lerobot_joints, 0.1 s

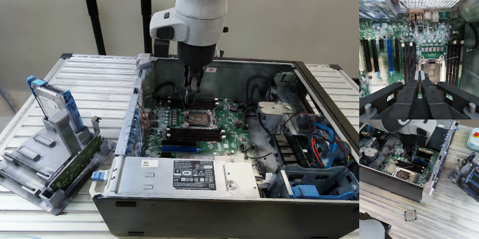R joints 7 -11 5 -160 0 145 39, 354 71 139, -6 -2 -100, -95 -31 7, 1. Camera 753 162 459, -69 -19 -70, -32 95 5
{"j1.pos": 6.9, "j2.pos": -10.6, "j3.pos": 5.0, "j4.pos": -159.7, "j5.pos": 0.2, "j6.pos": 145.1, "j7.pos": 38.7, "grip.pos": 2}

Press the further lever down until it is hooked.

{"j1.pos": 7.3, "j2.pos": -6.6, "j3.pos": 5.4, "j4.pos": -159.5, "j5.pos": 0.9, "j6.pos": 148.8, "j7.pos": 38.4, "grip.pos": 0}
